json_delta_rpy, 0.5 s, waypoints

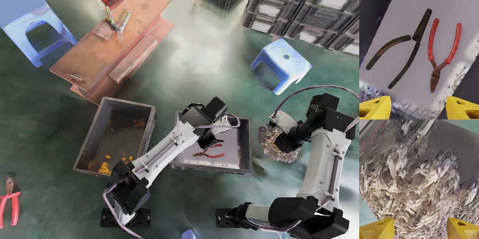R 272 -364 208, 12 -4 -99, 65 -75 11, 43. L 297 -84 162, 12 -26 -96, -91 -41 0, 45. Camera 66 27 877, 39 -1 -92, 1 -100 1

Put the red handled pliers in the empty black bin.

{"right": {"position": {"x": -0.1, "y": 0.1, "z": 0.0}, "grip": 0.00}, "left": {"position": {"x": -33.1, "y": 0.3, "z": -132.9}, "rotation": {"roll": 13.8, "pitch": 10.9, "yaw": -20.4}, "grip": 0.47}}
